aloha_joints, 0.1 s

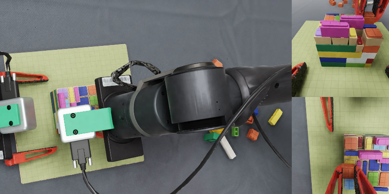R joints 20 163 -66 -21 -81 1, 338 -9 62, -3 21 -98, 99 12 0, 14. L joints 4 139 -81 -53 17 100, 356 57 9, 10 -93 -34, -99 -11 0, 98. Camera 303 190 704, 10 -39 -91, -5 -92 39
[0.063, 2.429, -1.415, -0.920, 0.296, 1.746, 1.00, 0.346, 2.839, -1.145, -0.374, -1.410, 0.009, 0.15]

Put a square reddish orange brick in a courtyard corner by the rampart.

[0.074, 2.429, -1.421, -0.900, 0.290, 1.734, 1.00, 0.343, 2.841, -1.150, -0.377, -1.403, 0.002, 0.00]
